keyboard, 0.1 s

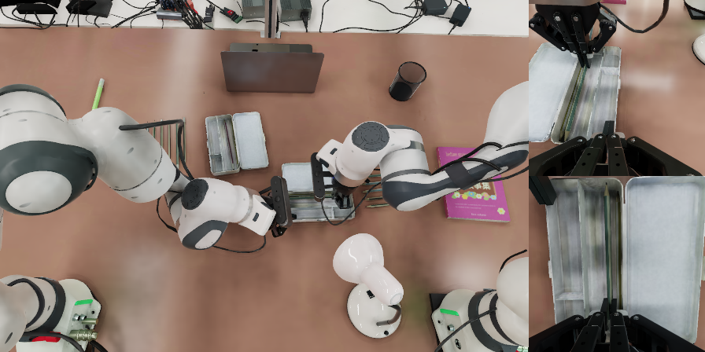R 220 938 341, -1 100 1, -5 -1 100, 6. L 87 926 272, 67 74 7, 10 1 -99, 0. Camera 965, 1 92 39, 100 -1 0

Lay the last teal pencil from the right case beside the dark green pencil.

R> d6 r16 s1 x6
